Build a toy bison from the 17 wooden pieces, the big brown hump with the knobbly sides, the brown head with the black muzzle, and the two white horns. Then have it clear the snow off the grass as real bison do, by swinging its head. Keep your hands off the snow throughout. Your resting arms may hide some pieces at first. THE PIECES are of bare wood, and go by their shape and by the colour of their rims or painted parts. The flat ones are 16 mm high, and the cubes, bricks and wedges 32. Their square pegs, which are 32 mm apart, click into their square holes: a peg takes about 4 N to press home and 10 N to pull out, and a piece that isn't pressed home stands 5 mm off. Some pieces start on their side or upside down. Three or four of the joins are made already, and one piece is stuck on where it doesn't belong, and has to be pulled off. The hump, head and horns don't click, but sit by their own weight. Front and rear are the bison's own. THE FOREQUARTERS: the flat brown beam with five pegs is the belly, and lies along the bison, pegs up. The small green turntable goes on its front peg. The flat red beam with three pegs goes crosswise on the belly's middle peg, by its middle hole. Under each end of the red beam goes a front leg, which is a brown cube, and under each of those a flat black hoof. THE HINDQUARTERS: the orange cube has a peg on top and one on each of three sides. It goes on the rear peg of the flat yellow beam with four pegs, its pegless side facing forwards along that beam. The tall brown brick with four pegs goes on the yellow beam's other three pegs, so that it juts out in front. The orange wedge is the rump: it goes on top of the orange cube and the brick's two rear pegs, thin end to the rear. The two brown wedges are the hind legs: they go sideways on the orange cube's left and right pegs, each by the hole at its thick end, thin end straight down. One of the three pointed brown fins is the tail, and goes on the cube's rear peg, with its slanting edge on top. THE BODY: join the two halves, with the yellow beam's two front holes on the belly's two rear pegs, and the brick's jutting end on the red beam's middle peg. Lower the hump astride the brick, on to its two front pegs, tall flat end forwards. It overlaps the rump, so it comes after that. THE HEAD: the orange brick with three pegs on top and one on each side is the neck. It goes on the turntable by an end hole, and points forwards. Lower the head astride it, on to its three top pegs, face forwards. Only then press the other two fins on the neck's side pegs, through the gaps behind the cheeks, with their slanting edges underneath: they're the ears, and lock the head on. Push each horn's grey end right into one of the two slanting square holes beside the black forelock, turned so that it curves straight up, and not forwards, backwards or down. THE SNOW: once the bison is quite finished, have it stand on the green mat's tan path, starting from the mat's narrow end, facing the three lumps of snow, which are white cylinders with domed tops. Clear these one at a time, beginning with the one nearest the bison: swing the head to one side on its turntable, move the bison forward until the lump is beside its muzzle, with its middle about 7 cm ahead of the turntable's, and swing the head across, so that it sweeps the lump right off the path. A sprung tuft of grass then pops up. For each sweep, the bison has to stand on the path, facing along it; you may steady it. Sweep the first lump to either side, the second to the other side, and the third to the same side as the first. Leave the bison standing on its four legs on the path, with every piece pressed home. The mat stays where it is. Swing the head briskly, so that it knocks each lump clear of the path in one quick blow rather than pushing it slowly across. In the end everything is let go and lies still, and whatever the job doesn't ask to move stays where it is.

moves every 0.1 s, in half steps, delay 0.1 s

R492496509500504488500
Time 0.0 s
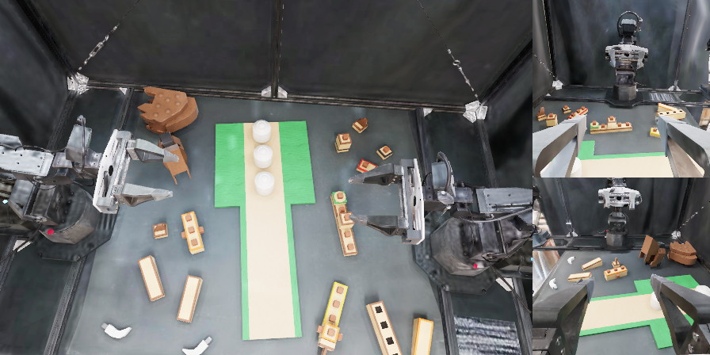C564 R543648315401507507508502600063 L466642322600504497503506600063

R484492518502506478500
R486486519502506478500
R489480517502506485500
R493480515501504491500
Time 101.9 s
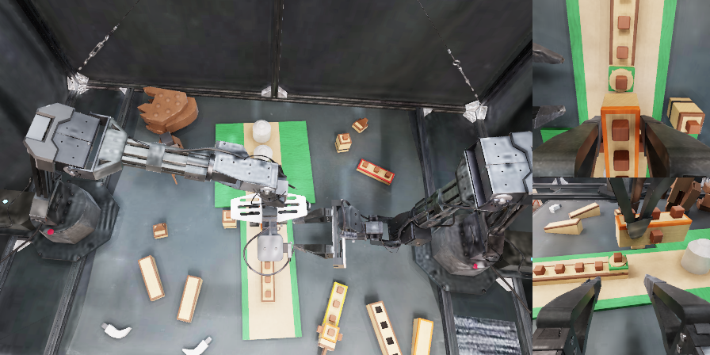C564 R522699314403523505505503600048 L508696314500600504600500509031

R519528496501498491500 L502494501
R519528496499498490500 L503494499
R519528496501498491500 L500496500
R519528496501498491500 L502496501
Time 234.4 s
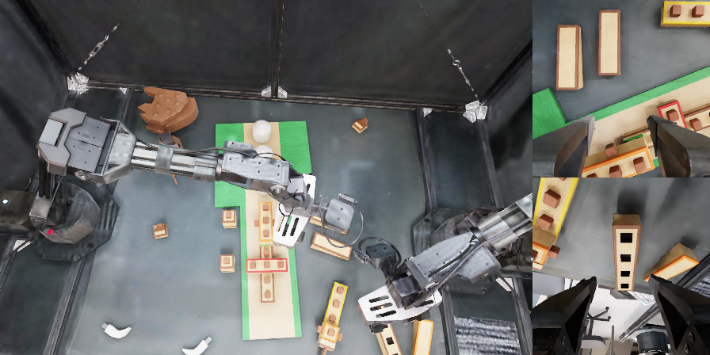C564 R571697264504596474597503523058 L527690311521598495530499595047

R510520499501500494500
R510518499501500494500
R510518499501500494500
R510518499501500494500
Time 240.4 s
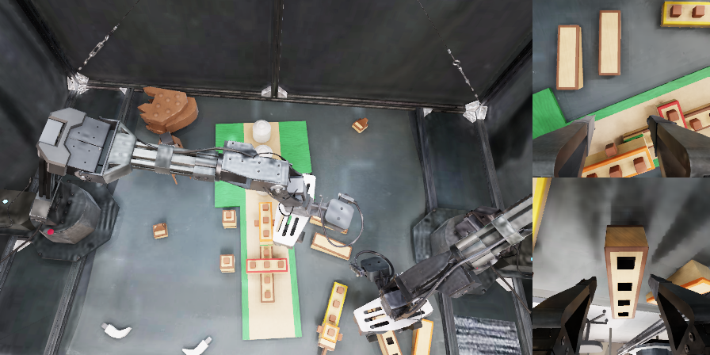C564 R572711261506596474597500523058 L527690312521598494530499595047

R500502500500500500460 L490488496479478503500
R500500500500500500460 L488482500472470506500
R500500500500500500470 L486480503471466508500
R500500500500500500470 L483478501470466507500
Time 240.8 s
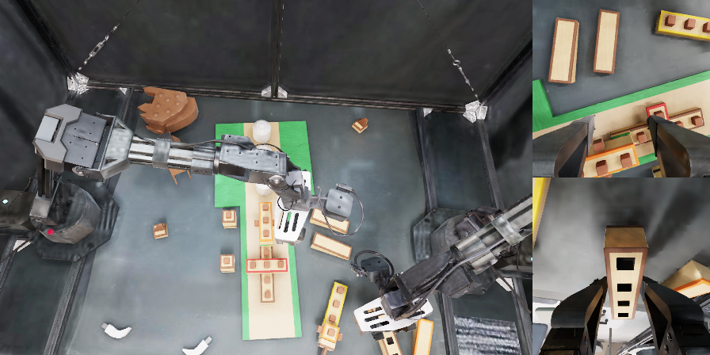C564 R572711261506596474597500523031 L526688311521597487520509598047

R500500500500500500470 L483478497470468507500
L482478496470468507505
L480476494469468509505
L480474497470468507500
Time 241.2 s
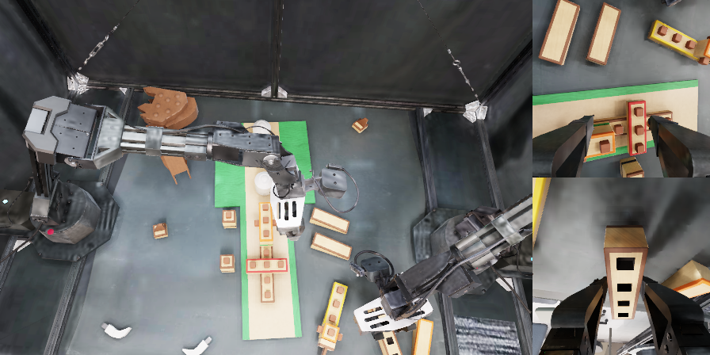C564 R572711261506596474597500523031 L522684311521594474498527596050

L480474497470468507500
R500470500 L479474496470468507500
R500440500 L479476496470468507500
R495444497 L487486499480480506500
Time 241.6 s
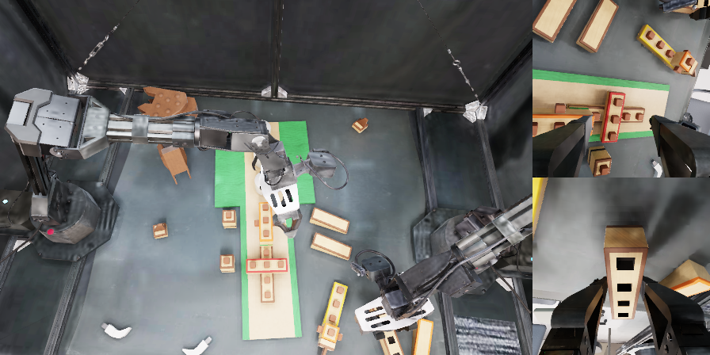C564 R573709261508596475597498524031 L518679310524589461475545586052

R487452499504486505490 L488484497481480504500
R480456502508470505490 L483482497477474507500
R467442512513462510490 L480476497471470508505
R456434522514462511490 L481474500470468507500
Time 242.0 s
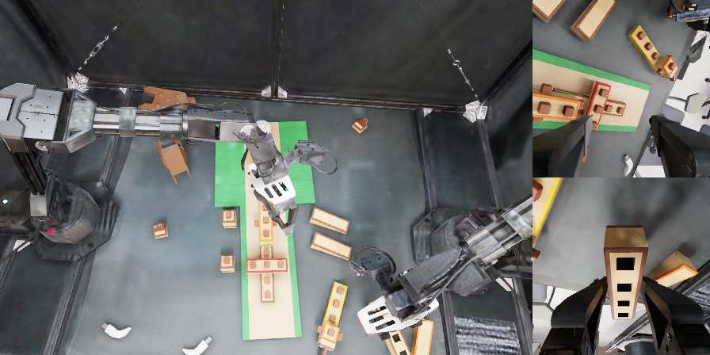C564 R573703262510597478595497531031 L515675309527585454463553576052

R444430529515470514490 L483480501472470506500
R438428535515476514490 L485484498477476507500
R435428540513482513490 L488488497480478506500
R454448525508490510490 L491496499485486505500
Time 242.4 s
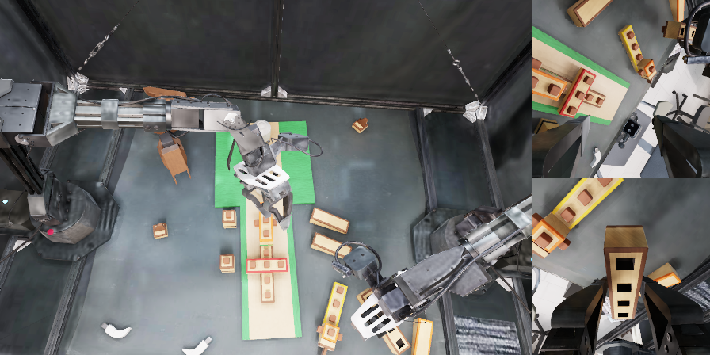C564 R565692267508599491585498553031 L511670308534577446447563557056

R453452527508492510490 L493496500486486503500
R445446532511492509490 L491496499482482506500
R435440540514490508490 L489494498481480507500
R450454530509496508490 L493498500487486506500
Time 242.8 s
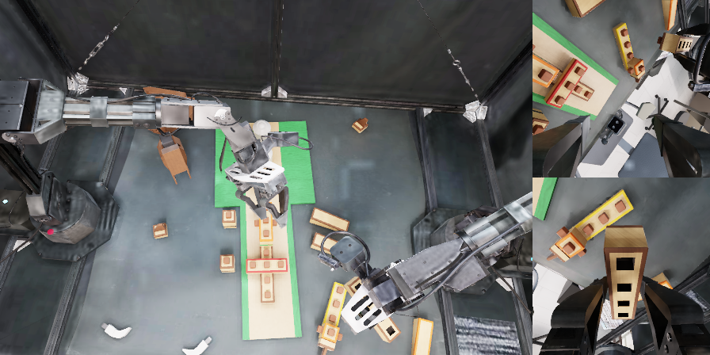C564 R559686271505600496581498559031 L510667307538573443442567547056

R450454530512496507490 L493498500485486505500
R443448535515494507490 L491498499482482506500
R435440544516494508490 L490494501481480507500
R450454535510498506490 L493500503487486506500
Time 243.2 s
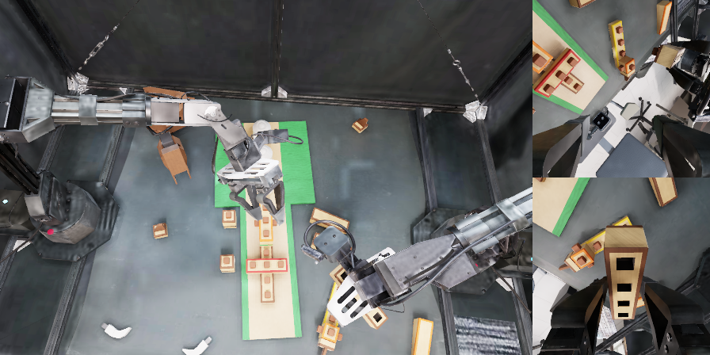C564 R550678277503600505577494563031 L508665307543568440436569532056

R450454535511498505490 L493500500485484505500
R442450539516496505490 L492498497480478506500
R447452535516496505490 L494498499480480506500
R445452539517496503490 L493496500477478507500
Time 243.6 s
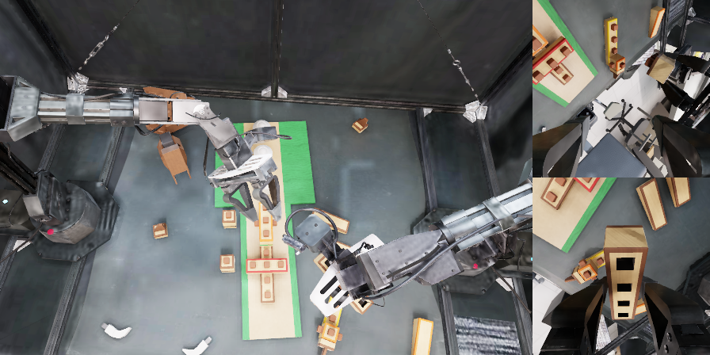C564 R542672283503599514574489566031 L506662306548563439431570518056

R442450544519496500490 L493496500473472509500
R437450548526494495490 L491494499470468510500
R436452550529492492490 L492496497470468510500
R447464543532492487490 L495500497470468510500
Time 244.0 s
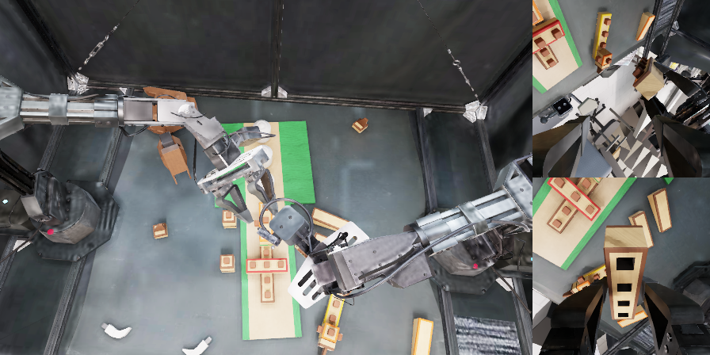C564 R534667288505597524571479568031 L504659305556556438428569498056

R461474537532492482490 L497502498470468510500
R475498525526494485490 L499506494470468510500
R486512515518496490490 L499508490471472508500
R490508505511498497490 L499512487479482508500
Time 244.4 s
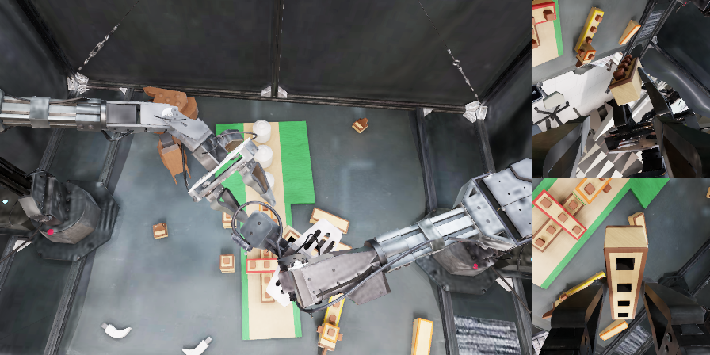C564 R527665294515589542561458567031 L503656306567547443429564470056

R493496503 L501518487478480510500
R493486503 L503516488475474510500
R495482504501500506490 L506522487472472511500
R493482503500502507490 L508524486469472511500
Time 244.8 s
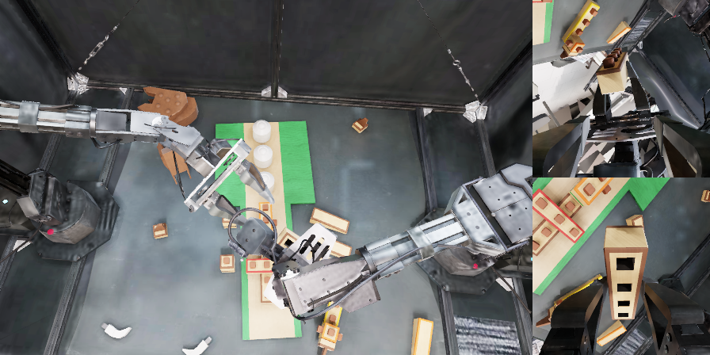C564 R526668294518587546559453566031 L503655304575540448435555448056

R493480503500502507490 L511530486479480511500
R495482504500502507490 L514534485487490509500
R495482504500502507490 L514536485494498506500
R493480503500502507490 L514540485496500507500
